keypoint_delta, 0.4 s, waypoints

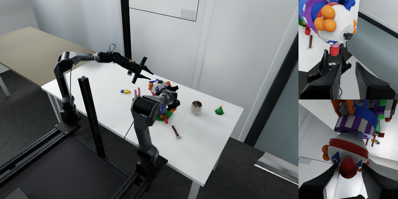R 82 719 949, -15 48 86, -90 31 -32, 42. L 7 632 988, 86 51 -2, 44 -72 54, 27. Camera 948, 0 63 77, 100 -1 0

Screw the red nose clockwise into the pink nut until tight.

R501500504478473511528526492 L500500501498503496502496501
